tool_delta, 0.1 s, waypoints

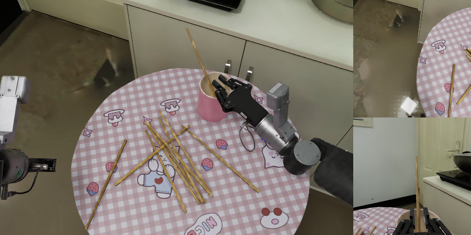R 104 695 531, -68 -12 72, 73 1 69, 15. L -277 692 314, 2 91 42, 100 -1 -4, 15. Camera 823, 0 85 53, 100 0 0

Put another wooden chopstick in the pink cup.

R505498480500499499501 L500500500500500500499
